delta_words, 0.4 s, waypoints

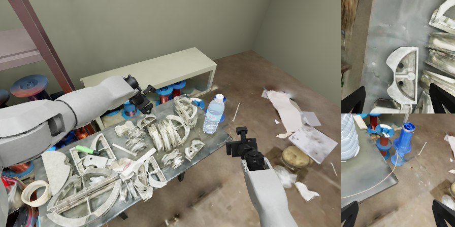R 346 726 442, 8 60 79, 98 -19 4, 89. L -130 681 618, 21 95 21, 70 1 -71, 76. Base. Camera 794, 1 76 65, 100 -2 0

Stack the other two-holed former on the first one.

R tipaway 0 close 1 L right 20 down 84 away 6 tipnear 1 open 1 B500500500
